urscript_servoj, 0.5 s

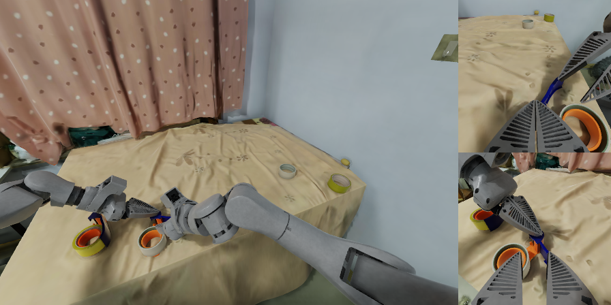R joints -20 -12 -59 -111 61 -62 -38, 456 249 93, 46 58 -67, 78 -62 0, 49. L joints 37 70 26 -77 -34 1 -66, 513 311 73, 29 -69 -66, -92 -39 0, 0. Base. Camera 48 25 645, 84 0 -55, 0 -100 -1
servoj([-0.3461, -0.2064, -1.0300, -1.9431, 1.0723, -1.0864, -0.6545]) # right
rq_move(150) # right
servoj([0.6394, 1.2219, 0.4483, -1.3408, -0.5989, 0.0090, -1.1528]) # left
rq_move(255) # left
set_base([0.000, 0.000, 0.0000])

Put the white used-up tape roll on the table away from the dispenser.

servoj([-0.3562, -0.2096, -1.0744, -1.9781, 1.1319, -1.0622, -0.7521]) # right
rq_move(86) # right
servoj([0.6408, 1.2243, 0.4514, -1.3411, -0.5940, 0.0146, -1.1502]) # left
set_base([0.000, 0.000, 0.0001])
